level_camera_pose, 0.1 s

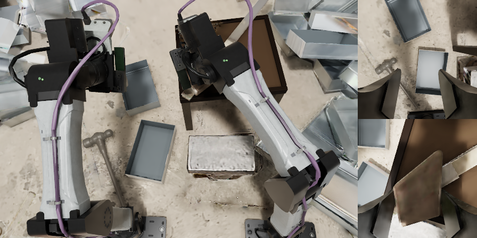R -6 599 401, -24 75 62, 93 0 37, 68. L -221 546 360, 9 75 65, 99 0 -14, 58. Camera 884, -9 91 41, 100 10 0
R498650350476575562593500537068 L445637340509575565599500486058

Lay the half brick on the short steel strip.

R499650351476575562593500536027 L445636340509576565599500486058
